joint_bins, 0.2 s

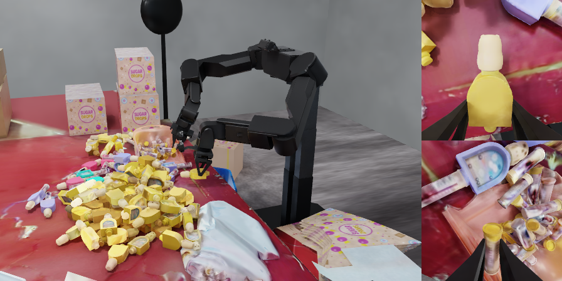R joints -77 16 108 -84 -60 -15 72, 502 -54 81, 35 -17 -92, 83 -39 39, 16. L joints 50 -39 -66 93 60 35 -78, 477 214 70, 18 -2 -98, -23 -97 -2, 48. Camera 995 1745 787, -32 -88 -34, -94 35 0

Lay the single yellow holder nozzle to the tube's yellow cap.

128 129 128 128 128 129 128 22 127 139 127 129 121 165 123 95
